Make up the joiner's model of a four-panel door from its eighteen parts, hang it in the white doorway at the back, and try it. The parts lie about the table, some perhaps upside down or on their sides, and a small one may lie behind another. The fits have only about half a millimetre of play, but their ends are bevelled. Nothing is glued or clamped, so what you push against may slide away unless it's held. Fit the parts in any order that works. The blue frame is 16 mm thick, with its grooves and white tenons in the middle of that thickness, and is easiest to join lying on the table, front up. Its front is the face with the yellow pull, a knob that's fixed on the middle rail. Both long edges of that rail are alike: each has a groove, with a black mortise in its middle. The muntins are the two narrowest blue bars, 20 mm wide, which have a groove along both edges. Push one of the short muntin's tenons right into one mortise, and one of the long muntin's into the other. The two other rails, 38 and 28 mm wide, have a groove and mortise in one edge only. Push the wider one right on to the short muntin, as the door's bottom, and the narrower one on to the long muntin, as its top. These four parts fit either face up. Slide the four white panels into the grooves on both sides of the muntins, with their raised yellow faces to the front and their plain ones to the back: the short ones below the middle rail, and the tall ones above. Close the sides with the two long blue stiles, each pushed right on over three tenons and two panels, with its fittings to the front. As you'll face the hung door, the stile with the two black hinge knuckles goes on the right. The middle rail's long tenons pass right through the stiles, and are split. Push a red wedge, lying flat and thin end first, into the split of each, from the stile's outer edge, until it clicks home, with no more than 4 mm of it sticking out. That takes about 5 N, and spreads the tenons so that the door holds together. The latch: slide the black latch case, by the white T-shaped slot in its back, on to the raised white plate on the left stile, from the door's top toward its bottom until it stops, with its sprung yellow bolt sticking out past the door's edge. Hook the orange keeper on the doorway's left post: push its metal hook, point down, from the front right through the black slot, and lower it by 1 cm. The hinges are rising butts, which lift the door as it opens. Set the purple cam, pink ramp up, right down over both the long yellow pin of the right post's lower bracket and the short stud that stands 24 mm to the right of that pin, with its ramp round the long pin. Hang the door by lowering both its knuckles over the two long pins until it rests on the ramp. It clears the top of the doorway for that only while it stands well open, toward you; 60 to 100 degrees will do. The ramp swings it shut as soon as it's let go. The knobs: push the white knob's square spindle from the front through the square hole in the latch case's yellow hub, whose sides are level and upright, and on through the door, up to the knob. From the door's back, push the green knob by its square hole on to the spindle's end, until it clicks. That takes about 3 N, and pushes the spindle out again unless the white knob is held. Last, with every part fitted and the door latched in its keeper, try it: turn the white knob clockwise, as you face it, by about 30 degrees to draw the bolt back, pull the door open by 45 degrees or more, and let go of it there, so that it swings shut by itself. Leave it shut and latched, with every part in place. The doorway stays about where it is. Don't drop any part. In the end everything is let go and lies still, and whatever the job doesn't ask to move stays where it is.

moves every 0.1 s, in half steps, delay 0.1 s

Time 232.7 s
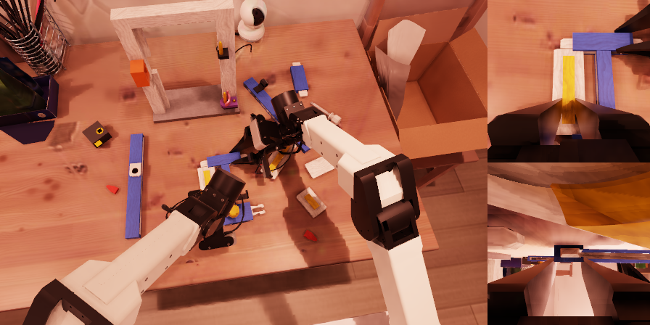C566 R493685334417554485519501402028 L481684310490586549598500520016

R498506488 L510500502
R496506488 L510500502
R496504488 L510500502
R498506488 L511500503
R498506488 L510500502
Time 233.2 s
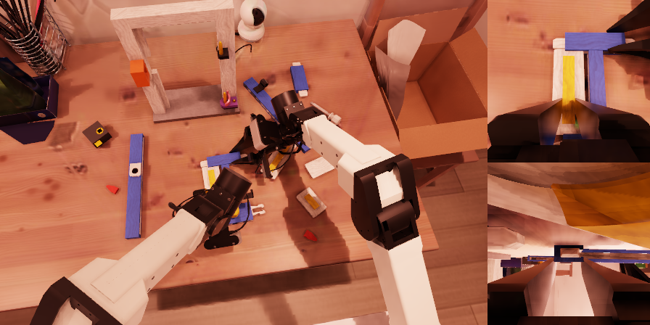C566 R493685334417554485519501402028 L483684311490586549598500520016

R496506488 L510500502
R498504488 L510500502
R498504488 L508500503
R496506488 L503500501
R496506488
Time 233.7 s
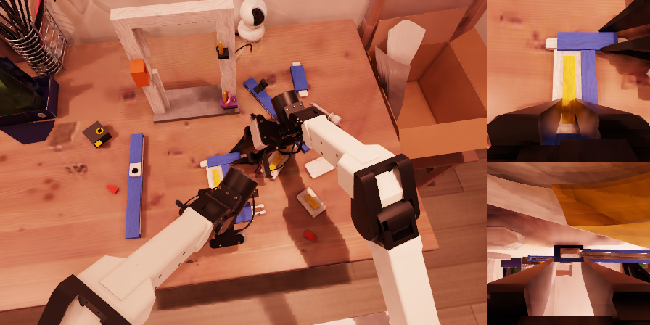C566 R493685334417554485519501402028 L486684311490586549598500520016

R498506488
R498506488
R498504488
R496506488
R498506488
R498504488
R500500496498500501490
R504496503500500500490
R501498497 L501500497
R501498493
R501498493 L501500497500500500514
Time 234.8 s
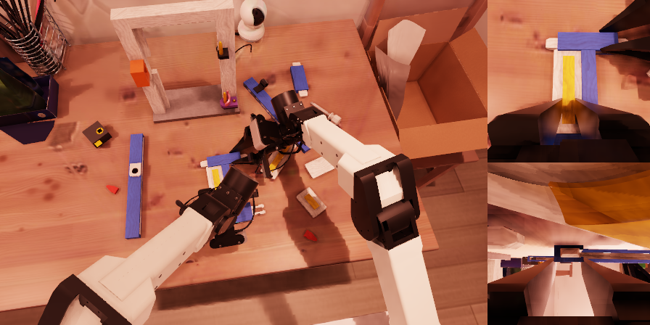C566 R493685334417554485519502402028 L486684311490586549598500520016

R501498493 L501500497500500500508
R500498491
R500498491
R501498488 L502492499
R501498488 L502484499
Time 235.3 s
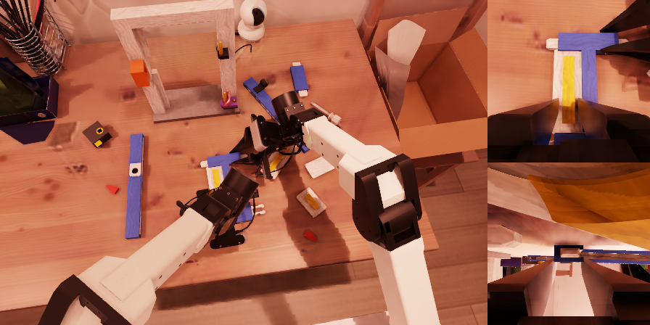C566 R493685334417554486519503402028 L486684311489586550598500520024

R501500488 L502476499
R500500487 L500472500
R500498487 L499476498
R500498487 L501480497
R499498489 L501484497
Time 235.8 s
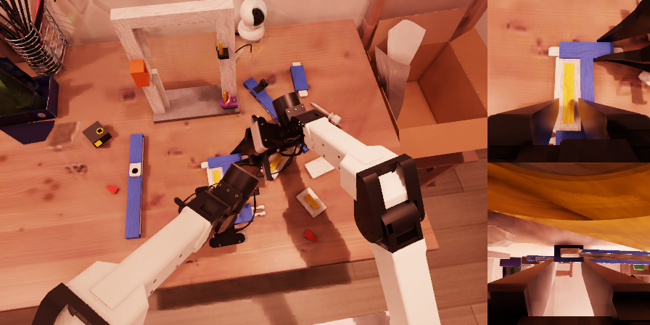C566 R493685333417554486518503402028 L486679311490586550598500520024

R499498489 L501484497
R498498488 L501482497
R498500488 L501482497
R499498489 L501488497
R499498489 L499496498
